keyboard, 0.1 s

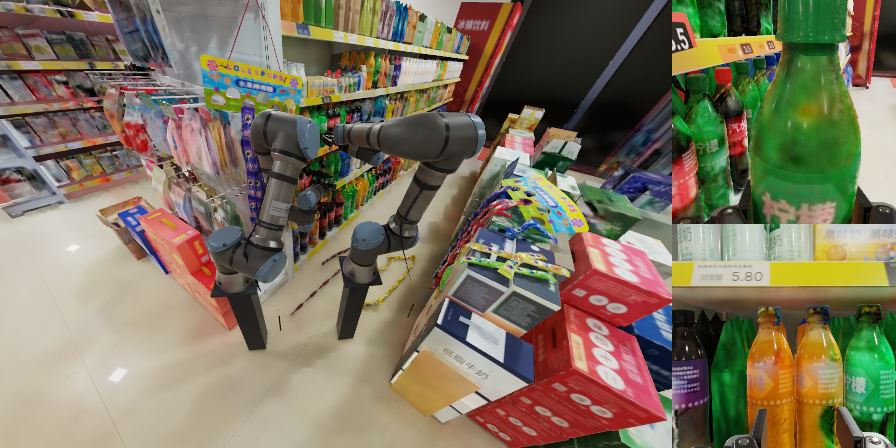R -29 346 1109, -81 -10 58, 58 1 81, 50. L 3 573 1042, 27 21 94, 96 0 -28, 62. Camera 1346, 6 63 77, 100 -9 0

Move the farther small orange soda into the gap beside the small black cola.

R> a3 r2 w3 L> x40
